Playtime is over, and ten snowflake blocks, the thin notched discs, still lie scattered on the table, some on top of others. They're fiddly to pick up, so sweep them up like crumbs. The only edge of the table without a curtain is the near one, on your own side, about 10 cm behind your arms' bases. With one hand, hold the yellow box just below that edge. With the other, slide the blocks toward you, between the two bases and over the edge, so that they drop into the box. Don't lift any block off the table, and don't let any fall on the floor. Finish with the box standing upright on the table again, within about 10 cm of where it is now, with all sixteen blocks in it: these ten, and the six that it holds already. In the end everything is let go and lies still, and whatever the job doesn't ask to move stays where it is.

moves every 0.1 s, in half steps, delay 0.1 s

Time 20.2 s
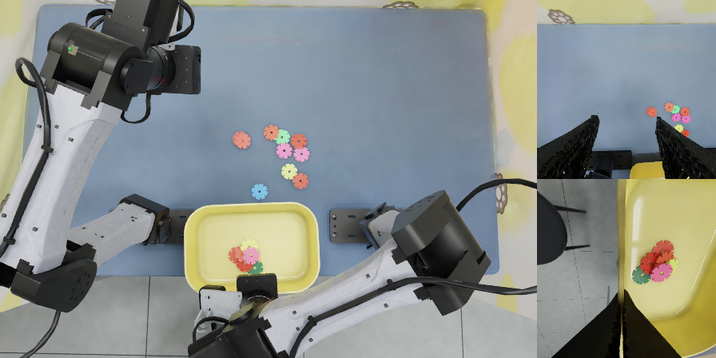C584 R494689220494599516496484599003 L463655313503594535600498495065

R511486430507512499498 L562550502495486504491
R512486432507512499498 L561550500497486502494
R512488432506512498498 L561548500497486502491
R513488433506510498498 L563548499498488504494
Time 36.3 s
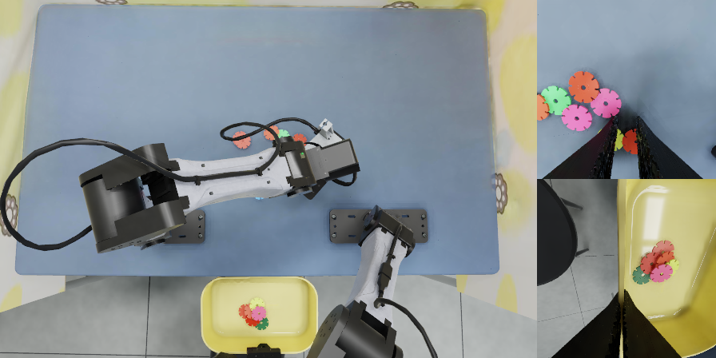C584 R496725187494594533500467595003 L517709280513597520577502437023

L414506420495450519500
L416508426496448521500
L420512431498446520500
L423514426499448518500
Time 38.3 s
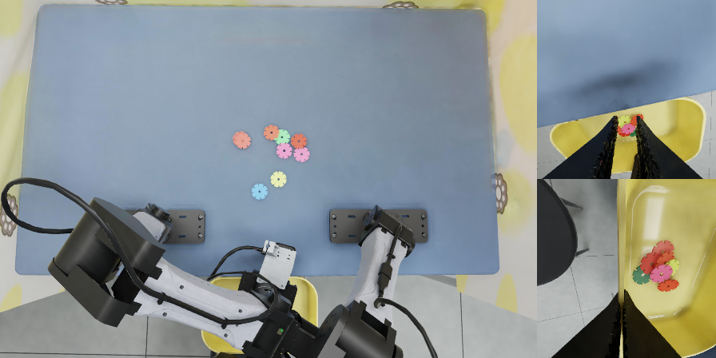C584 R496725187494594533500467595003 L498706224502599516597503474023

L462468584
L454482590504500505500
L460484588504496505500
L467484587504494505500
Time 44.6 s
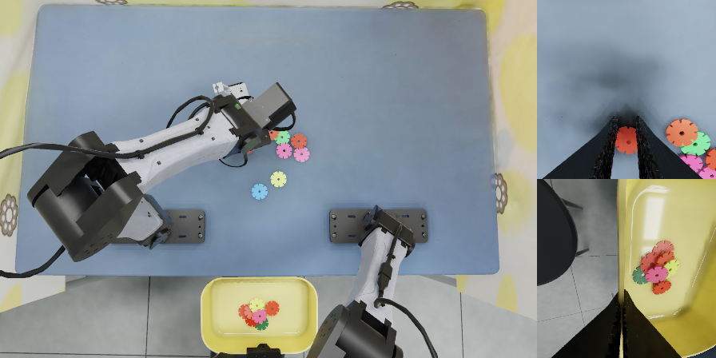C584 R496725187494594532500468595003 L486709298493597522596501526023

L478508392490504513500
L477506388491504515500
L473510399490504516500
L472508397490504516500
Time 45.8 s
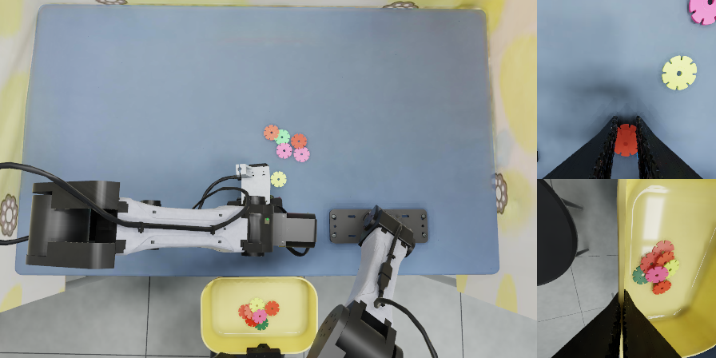C584 R496725187494594532500468595003 L493709261497597525600501509023

L482490374489510511500
L482494400489504509500
L484494421492502509500
L487496419493512508500
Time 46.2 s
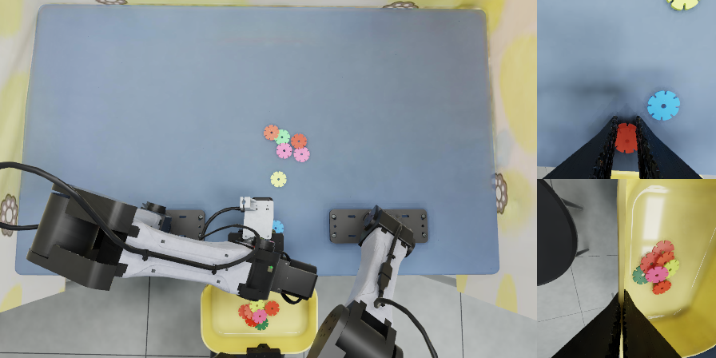C584 R496725187494594532500468595003 L493709243498598522600502499023

L489498415493522508500
L490502419492524506500
L492484425492522506500
L496470427492518503500
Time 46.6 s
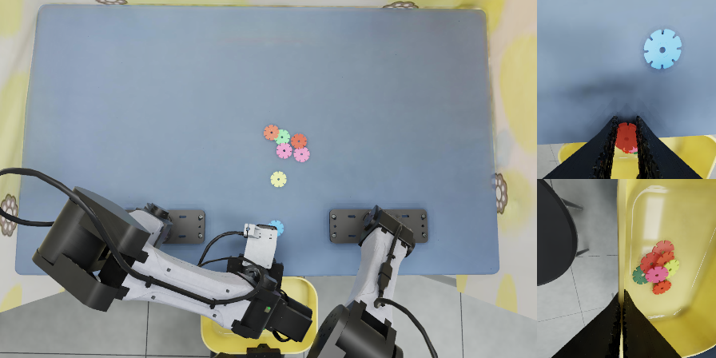C584 R496725187494594532500468595003 L492709231500598521599503486023

L504450463492510503500
L507436509496502501500
L496450559
L489458583
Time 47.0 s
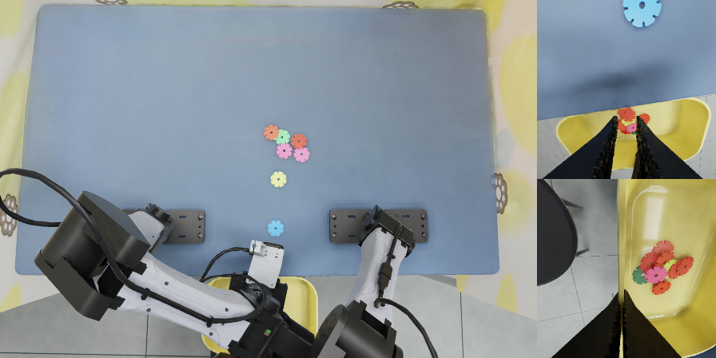C584 R496725187494594532500468595003 L495705224502599515598501482023

L488470588501506502500
L489482593504508505500
L501484591505512506500
L517484589504512505500
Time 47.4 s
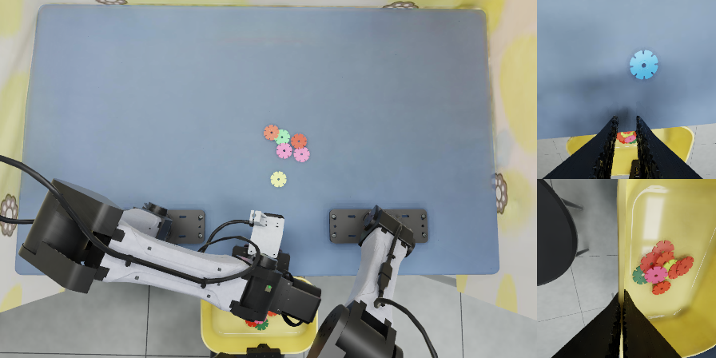C584 R496725187494594532500468595003 L496703237502599514599500486023

L520484581502514503500
L528484580503518500500
L536482578503520498500
L541484575505522496500
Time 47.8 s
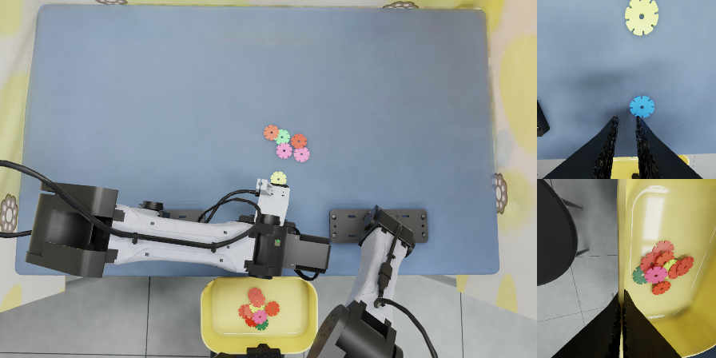C584 R496725187494594532500468595003 L498703251499599515599504486023

L548482577506522495500
L549484581506522495500
L549482581508522494500
L548482587508522494500
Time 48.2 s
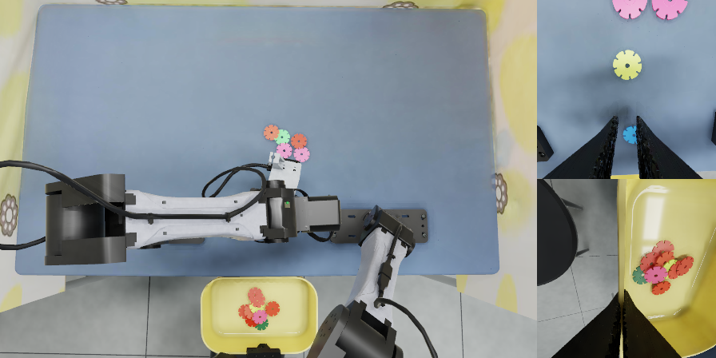C584 R496725187494594532500468595003 L502703263499599514598504482023

L548480587509522493500
L547480585509520493500
L548480587511520494500
L549480591509520495500
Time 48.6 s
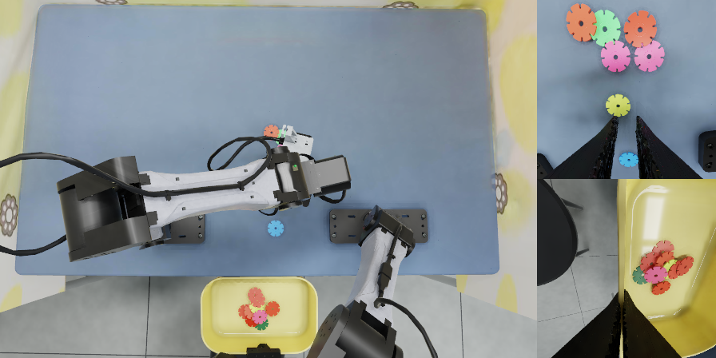C584 R496725187494594532500468595003 L507703275501599515597503477023

L547482588509520495500
L546482591509520495500
L545482589509520495500
L544484585509518495500
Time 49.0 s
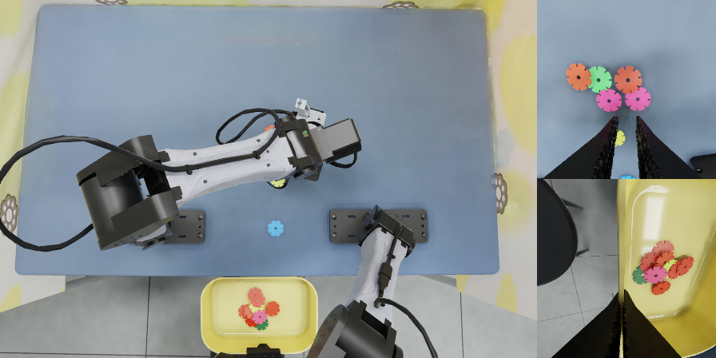C584 R496725187494594532500468595003 L513703287502599516596503471023

L540484576509516495500
L535486564506514495500
L528488549506510495500
L526494543506508495500
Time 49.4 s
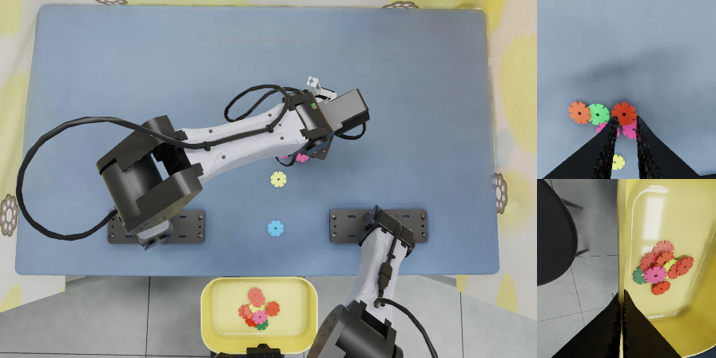C584 R496725187494594532500468595003 L517704297502598518594504467023

L524500537503506495500
L524500534503506495500
L524502530505504493500
L520504522505504493500
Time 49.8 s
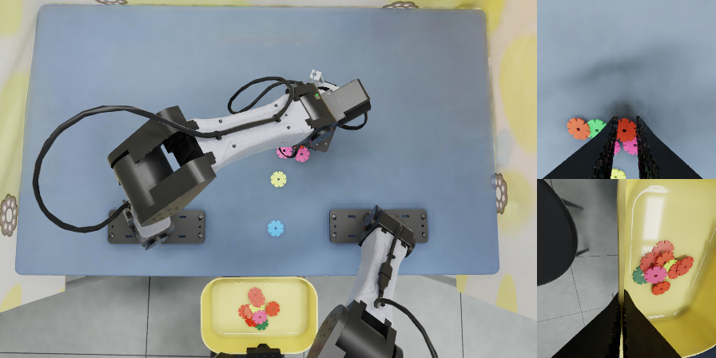C584 R496725187494594532500468595003 L517706301502598518594505466023

L521502519505504493500
L515508516503504495500
L513514513503504495500
L510514513
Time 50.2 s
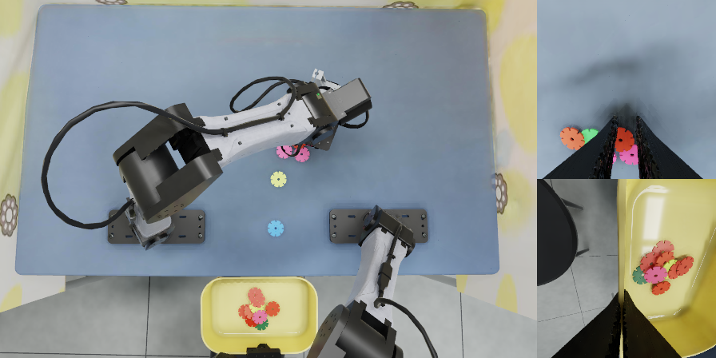C584 R496725187494594532500468595003 L519708302503598518594503466023

L506516511
L503516510
L503512508
L503510508
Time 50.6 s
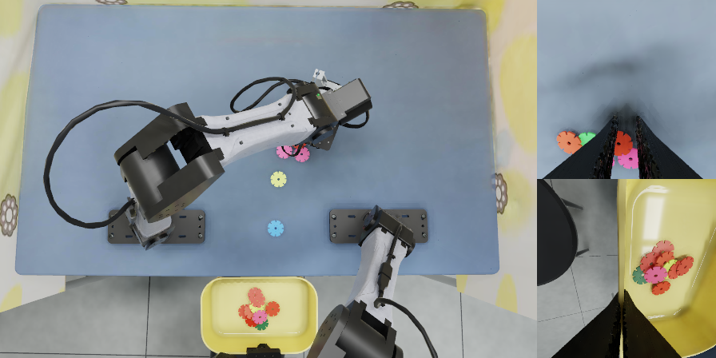C584 R496725187494594532500468595003 L520709303504598519594503465023

L501510507
L499508506
L499508506
L499506506
L500500500500500500500
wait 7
R500500503
R499500508
R501500507
R501500507
R501500507
R501500507
R501500507
R501502507
R501504507
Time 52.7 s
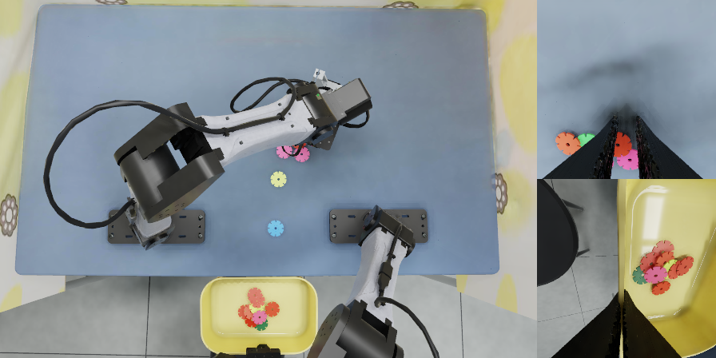C584 R496724187493595532500468595003 L520709303505598519594502465023

R502504506
R501504504
R502504503
R501504504
R501504504
R502504503
R502504503
R502504503
R502504503
R502504503
R502504503
R502504503
hold
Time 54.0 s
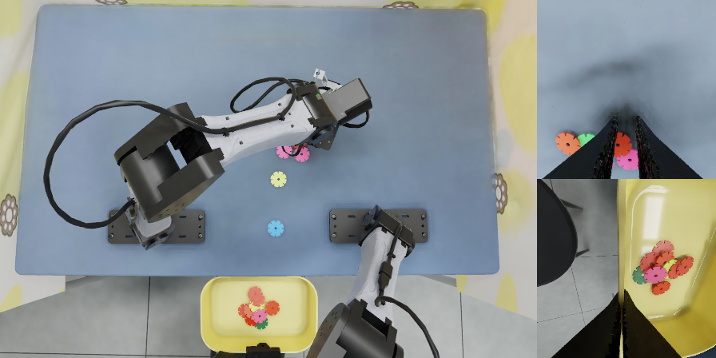C584 R496724188494594532500468595003 L520709303505598519594502465023

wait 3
L500508500
L500514500
L480514478498498504500
L461512454498494507500
L452510446496494508500
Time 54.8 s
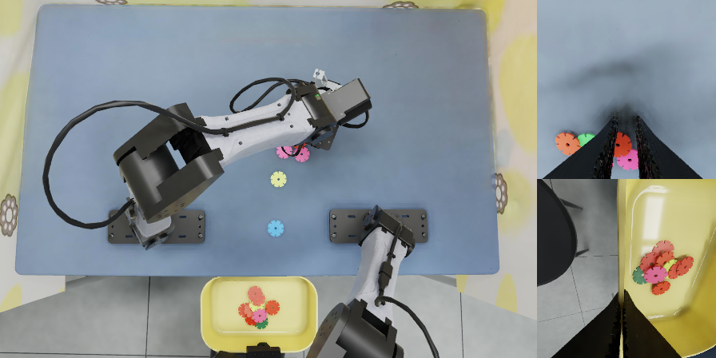C584 R496725188494594532500468595003 L520709303506598520594501466023

L439510426494492515500
L429512413492488519500
L433512425491490520500
L433514418491492520500
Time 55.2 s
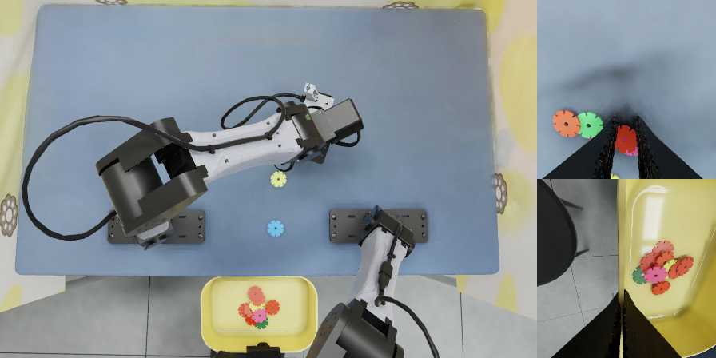C584 R496725188494594532500468595003 L516709295506597522595501469023

L429510411491494520500
L420510392490496523500
L419512388490496523500
L421514397492494522500
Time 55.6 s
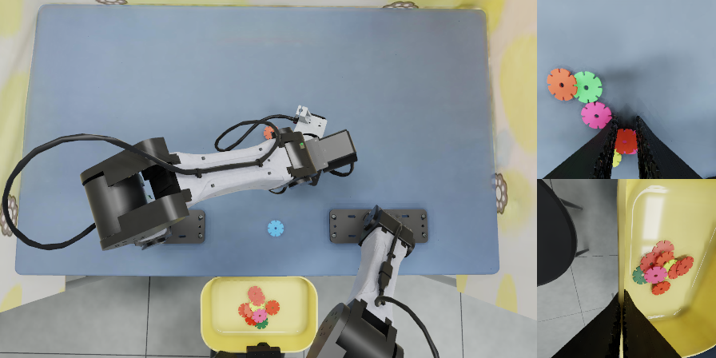C584 R496725188494594532500468595003 L513709284505597523595502469023

L421512407493494521500
L420510402493494521500
L419508401493494521500
L414510397493494521500
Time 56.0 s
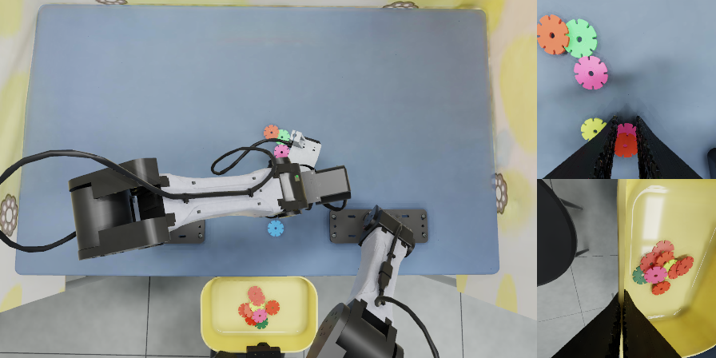C584 R496725188494594532500468595003 L510709273506597524595502469023

L416514403492494522500
L421510412492490519500
L423512418492492522500
L421510410489492521500
